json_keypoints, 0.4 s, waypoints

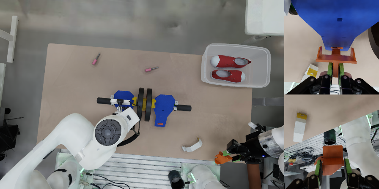R 232 -406 159, -54 31 -78, -49 -87 0, 42. L 323 100 98, -11 -1 -99, -1 -100 1, 9. Camera 448 11 819, 5 0 -100, 8 -100 0
{"right": {"points": [297.8, -442.9, 252.6, 247.5, -379.1, 159.1, 217.3, -432.9, 159.0]}, "left": {"points": [336.5, 100.7, 217.0, 322.7, 85.1, 97.9, 322.9, 114.5, 97.6]}}

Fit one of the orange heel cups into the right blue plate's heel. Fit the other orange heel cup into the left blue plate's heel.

{"right": {"points": [297.9, -442.9, 252.6, 237.6, -396.8, 159.1, 227.2, -415.3, 159.0]}, "left": {"points": [331.3, 100.0, 210.2, 326.0, 88.4, 90.4, 326.2, 108.4, 90.2]}}
